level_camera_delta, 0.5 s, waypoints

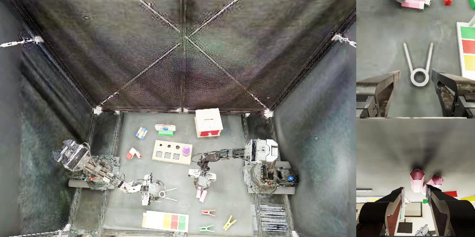R 109 1200 156, -14 75 -65, 98 2 -19, 33. L -112 1177 129, 68 73 -2, -2 -1 -100, 50. Camera 1239, -1 90 44, 100 1 0

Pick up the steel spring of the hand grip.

R501500499500500500499 L500531493502499500501
